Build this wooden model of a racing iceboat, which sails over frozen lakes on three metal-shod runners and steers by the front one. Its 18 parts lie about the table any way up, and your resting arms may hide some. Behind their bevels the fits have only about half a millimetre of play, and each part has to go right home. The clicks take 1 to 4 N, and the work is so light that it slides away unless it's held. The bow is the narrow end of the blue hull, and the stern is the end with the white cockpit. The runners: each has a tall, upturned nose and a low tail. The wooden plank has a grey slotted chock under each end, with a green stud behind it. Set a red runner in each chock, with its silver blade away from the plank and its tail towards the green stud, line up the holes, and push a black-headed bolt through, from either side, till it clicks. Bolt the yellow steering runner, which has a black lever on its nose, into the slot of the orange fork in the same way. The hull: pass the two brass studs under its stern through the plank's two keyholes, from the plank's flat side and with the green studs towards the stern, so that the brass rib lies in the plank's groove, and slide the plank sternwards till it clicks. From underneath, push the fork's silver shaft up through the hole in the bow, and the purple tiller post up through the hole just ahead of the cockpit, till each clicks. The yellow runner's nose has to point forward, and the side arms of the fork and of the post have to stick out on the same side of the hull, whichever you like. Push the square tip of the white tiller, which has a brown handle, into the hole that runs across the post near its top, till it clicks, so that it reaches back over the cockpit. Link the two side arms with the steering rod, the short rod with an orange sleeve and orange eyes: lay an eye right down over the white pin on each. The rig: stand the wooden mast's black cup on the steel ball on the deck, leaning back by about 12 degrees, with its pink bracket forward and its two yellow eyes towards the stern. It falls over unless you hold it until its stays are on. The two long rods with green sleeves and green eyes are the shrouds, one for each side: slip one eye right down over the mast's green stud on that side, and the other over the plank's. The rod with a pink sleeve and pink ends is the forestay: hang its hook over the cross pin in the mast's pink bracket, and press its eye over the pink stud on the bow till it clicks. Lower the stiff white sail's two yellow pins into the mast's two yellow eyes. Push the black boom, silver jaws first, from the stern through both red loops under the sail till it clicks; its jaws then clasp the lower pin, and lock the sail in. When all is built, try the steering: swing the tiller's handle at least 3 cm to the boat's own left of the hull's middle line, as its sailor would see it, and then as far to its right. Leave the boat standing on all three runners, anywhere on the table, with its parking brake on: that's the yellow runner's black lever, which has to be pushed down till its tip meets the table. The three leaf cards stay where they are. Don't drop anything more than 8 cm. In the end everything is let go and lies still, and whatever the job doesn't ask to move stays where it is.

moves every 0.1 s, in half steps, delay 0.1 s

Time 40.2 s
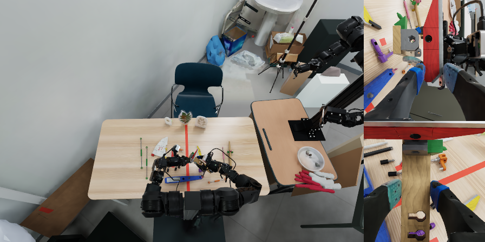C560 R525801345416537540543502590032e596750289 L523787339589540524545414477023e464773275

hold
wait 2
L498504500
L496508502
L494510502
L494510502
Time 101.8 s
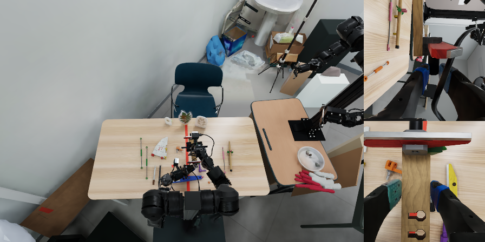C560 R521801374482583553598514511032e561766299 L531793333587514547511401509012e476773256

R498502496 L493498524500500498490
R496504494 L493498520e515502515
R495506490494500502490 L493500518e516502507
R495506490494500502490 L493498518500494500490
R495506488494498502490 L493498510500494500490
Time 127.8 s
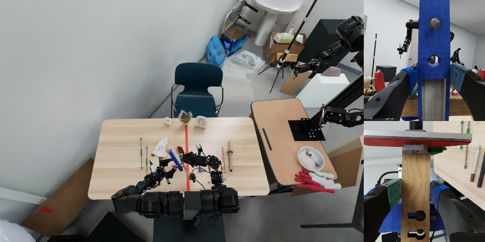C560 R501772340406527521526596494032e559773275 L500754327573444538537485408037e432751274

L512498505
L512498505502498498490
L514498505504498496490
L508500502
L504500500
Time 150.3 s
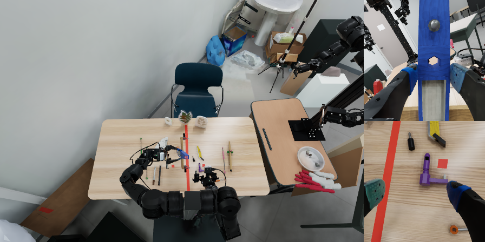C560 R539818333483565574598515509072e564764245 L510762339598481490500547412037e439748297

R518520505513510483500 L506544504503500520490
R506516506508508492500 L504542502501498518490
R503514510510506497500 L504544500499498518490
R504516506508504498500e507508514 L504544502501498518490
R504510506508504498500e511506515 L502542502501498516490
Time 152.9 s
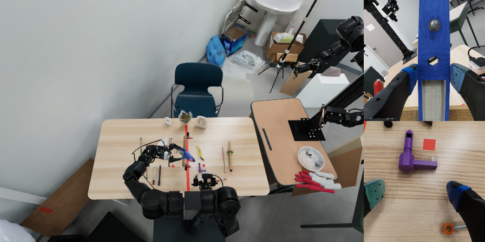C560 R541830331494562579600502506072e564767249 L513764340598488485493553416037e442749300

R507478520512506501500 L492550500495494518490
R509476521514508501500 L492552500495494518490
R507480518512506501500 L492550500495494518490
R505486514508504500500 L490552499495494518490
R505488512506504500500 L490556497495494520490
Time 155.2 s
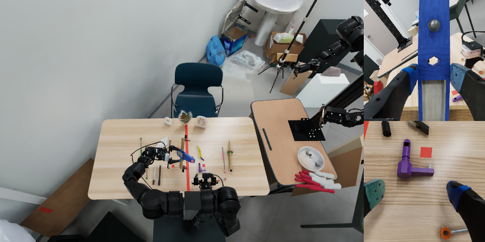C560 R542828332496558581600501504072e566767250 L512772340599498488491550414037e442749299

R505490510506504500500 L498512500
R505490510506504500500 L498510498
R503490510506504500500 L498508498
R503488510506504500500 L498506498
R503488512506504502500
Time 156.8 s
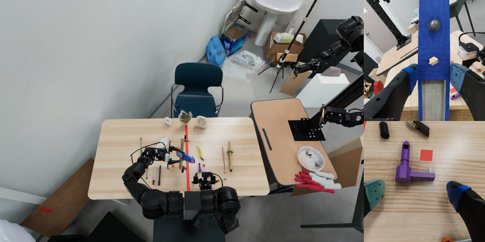C560 R541830336497558581600501503072e565769253 L512773340599500489491550414037e442750299

R502502530508504502500
R503500524506504500500e505508522
R505494522506506500500e507506520
R503490516506502500500
R505490512506502500500
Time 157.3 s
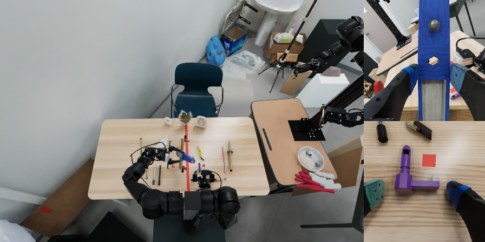C560 R540832339497558582600502503072e564770257 L512773340599500489491550414037e442750299

R505490510506504500460
R503490512506504500460
R503490512506504502460
R503490510506504502460
R503490510506504500460
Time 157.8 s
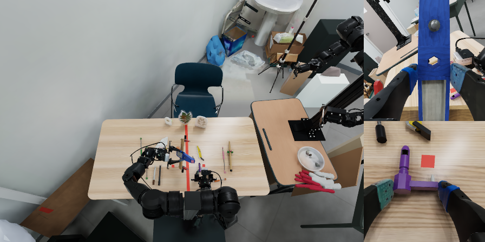C560 R541832339497558582600502503051e564770257 L512773340599500489491550414037e442750299

R503490510506504500460
R503482510506504500490
R503476510506504500490
R503462512508502502490
R504458508506502500490
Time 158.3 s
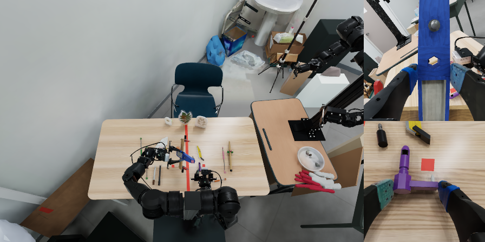C560 R541830339497557582600502502051e565770256 L512773340599500489491550414037e442750299

R503454510508504500490
R501452510508502502490
R504468508506502500490
R504480508506504500490
R502488508506504500490
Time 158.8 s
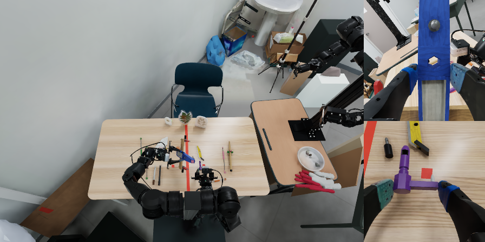C560 R541823339497557582600502502051e568768254 L512773340599500489491550414037e442750299

R504488508506502500490
R504490508506502500490
R504490508506502500490
R504490508506504500490
R504490508506504500490
R502490508506502502490
R502490508506502502490
R504490508506504500490
R504490508506504500490
R504490508506504500490
R501466512512494501490 L500502502
R499444516516484501490 L500506502500498500490
R497444520522474499490 L502508502
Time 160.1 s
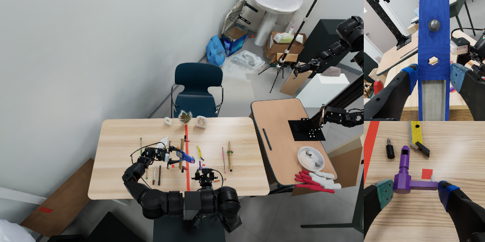C560 R541819340492554584600501508051e571767254 L511774340599500490491550414037e442750299

R495454520526470499490 L504506500500498502490
R497462518526470497490 L504506500
R497464518524472497490 L504504500500498500490
R495464518524470499490 L502504500
R497460522526470499490 L502504500500496500490
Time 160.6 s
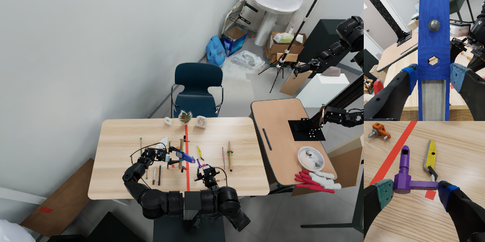C560 R538812341468540586593496537051e580764256 L512776341600502492492550414037e442750298

R499462522526470499490 L502504502
R497460522526470499490 L504502502502498500490
R497460520526470499490 L502502504
R495460520526470501490 L502504502500496500490
R495462520524470501490 L504506502
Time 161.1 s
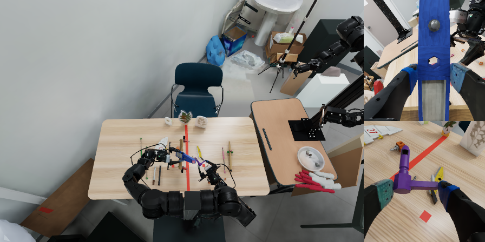C560 R536805343446528580580486559051e586761262 L512778341600504494493550414037e442751298

R495460520524468499490 L504504500500498500490
R495460520526468501490 L504504500
R495460520526470501490 L502504502502498500490
R495460520524470501490 L504504502502496500490
R497458520524468501490 L504506502
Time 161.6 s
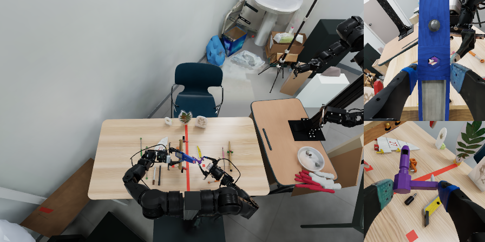C560 R534799345423517562556471577051e590760272 L512781342600506497495550414037e442751297

R497458520524468503490 L504502500500498500490
R495458518524470503490 L504502502
R493458518526470503490 L504502502500498500490
R493458518524468503490 L504504502
R495458518524468503490 L504504502502496500490
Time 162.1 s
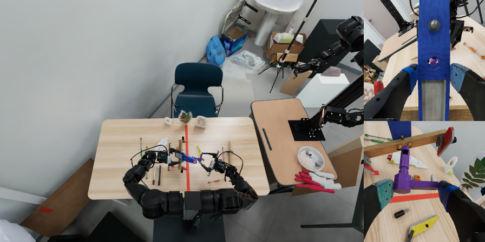C560 R533792346409510539531456584051e590758283 L512782342600507499496550413037e442752297

R493456518524468503490 L504504502
R489458515524466503490 L504502500
R489456515524466505490 L502502502500498500490
R491468512514482507490 L504500500
R488474507508492506490 L504498500
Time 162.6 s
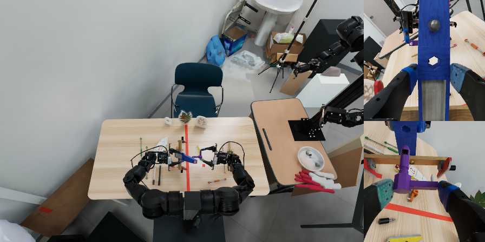C560 R532786349402508516509443581051e588756295 L512785342600509501497550414037e442752296

R482478497506494506490 L504496500
R478474497506494506490 L504496500
R478474497506494508490 L504498502
R482474497506494508490 L504498502502498498490
R482474497506494506490 L504498500
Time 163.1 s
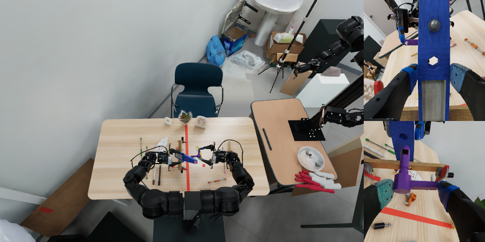C560 R530785348401508514506442581051e588756296 L512785343600509502497551414037e442753296

R482474497506494506490 L504496500
R488478499506494508490 L504496500
R492482500506496508490 L502494502
R494482500504498508490 L502494502
R494484498504498506490 L502494502
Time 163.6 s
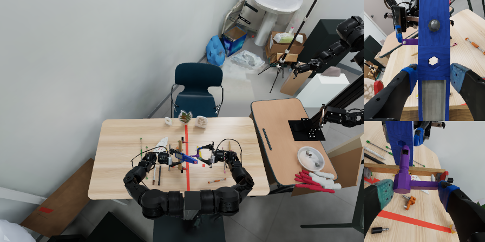C560 R528784348401508512505441581051e587756296 L512785342600509502497551414037e442753296

R496482500504498506490 L502494500
R496482500504498508490 L502494500
R496484500504498508490 L502496500
R496484500504498508490
R496484500504498506490
R496482500504498506490
R496482500504498508490
R496482500504498508490
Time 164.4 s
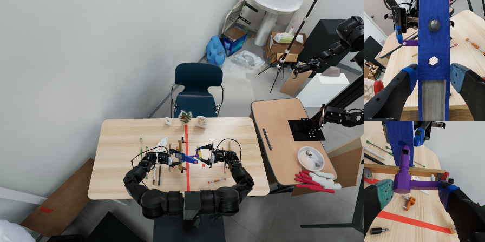C560 R527784348401508512504441580051e587756296 L513785342600508502498551414037e442753296

R496484500504498508490
R494474500505496510490 L504490500500502496490
R494466500507496514490 L506480500502502494490
R494470500505496514490 L506478502502502494490
R496476500503498510490 L506480500502504494490
R496480502504498508490 L506482500502504494490
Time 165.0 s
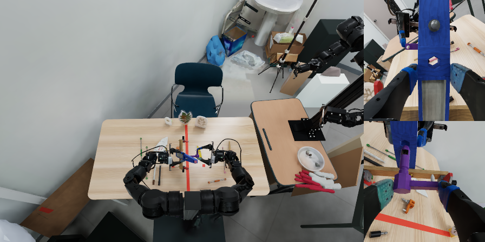C560 R527783348401506511505440580051e587756296 L513781342600504501499552414037e442753296

R496480500506498508490 L504488502
R496480502504498508490 L504494502
R496482500504498508490 L502498502
R496482500504498508490
R496482500504498508490
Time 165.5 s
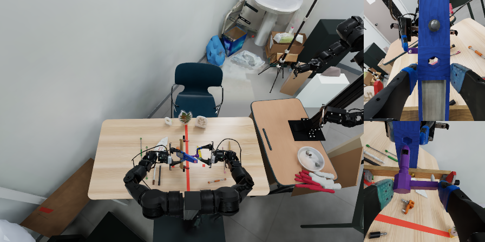C560 R527783348401506510505440580051e587756296 L513780342600503500499552415037e443753297

R496482502504498508490
R496482502504498508490 L502498500
R496480500504498508490
R496480500504498508490
R496482500504498508490
R496480500506498508490
R496482500504498508490
R496482500504498508490
R498482500504498508490
R492480500504498508490
R486476497504498508490
R486476497504498508490
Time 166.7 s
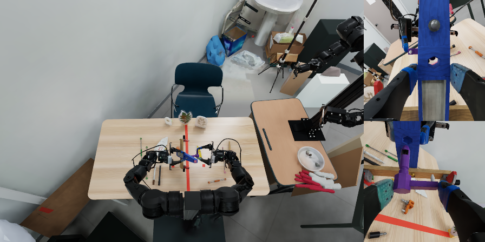C560 R526782348401506510505440580051e587756296 L514780343600503500499552415037e443753297

R490478497504498508490
R496480502504498508490
R498480502504498508490
R498482500504498508490
R498482500504498508490
R496482500504498508490
R496482500504498506490
R498482500504498506490
R498482500504498508490
R498482500504498508490
R496482500504498508490
R498482500504498508490
R498482500504498508490
R494482500504498506490
R492480500504500506490
R490478497504500508490
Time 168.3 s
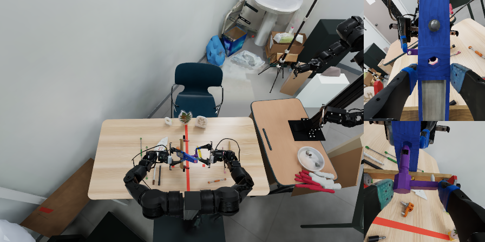C560 R525781347401506510505439579051e587756296 L514780342600503500499552415037e443753297

R492478498504498508490
R494480500504498506490
R492478500504500506490
R484476497504500508490
R478472495504498508490
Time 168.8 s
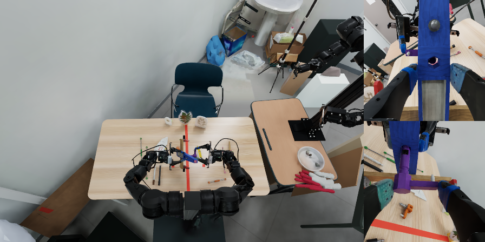C560 R523781347401506511505439579051e588756295 L514780342600503500499552415037e443753297

R474472495504498508490
R472470495504498508490
R472470493504498508490
R472470495504498508490
R470470492503498510490
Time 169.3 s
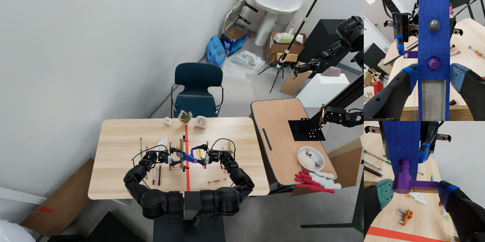C560 R518779346401508511504440580051e588756294 L513780343600503500499552415037e443753297

R466468492503498510490 L504498500
R472468491503496512490e500496508 L508498498
R470466490503494514490e499496510 L510498497
R471468488503494510490 L510498497
R476472493504496508490
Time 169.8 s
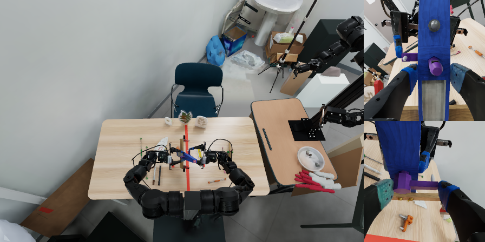C560 R514777345401507512505440580051e588756294 L514780343600503500499552415037e443752297

R482474495503496510490
R486474495503496512490 L504500498
R486474493503496510490 L504500498
R492478496503496510490 L504500498
R498478498503496512490 L504500498
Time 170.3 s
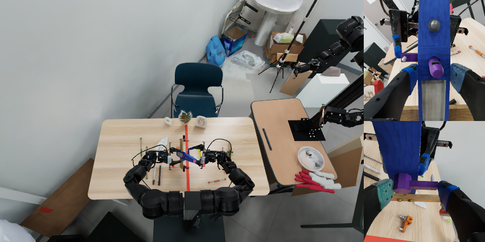C560 R513777345401508512505440580051e588756294 L513780343600503500499552415037e443752297

R502482498503496510490 L504500498
R500482500503498510490
R498482500504498508490
R496482500504498508490
R496482500504498508490
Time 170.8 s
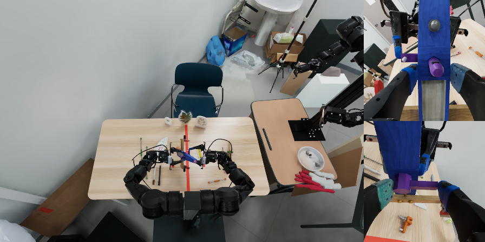C560 R514777345401506512506440580051e588756294 L514780343600502500499553415037e443753297

R496482500504498508490
R496482498504498508490
R496482498504498508490
R496482500504498508490
R496482500504498508490
R496480500504498508490
R496480500504498508490
R496482500504498508490
R496482500502498508490
R496482500502498508490
R496482498504498508516
R496482500504498508516
R496482500504496508513
R496482498504496508500
R496482498504498508500
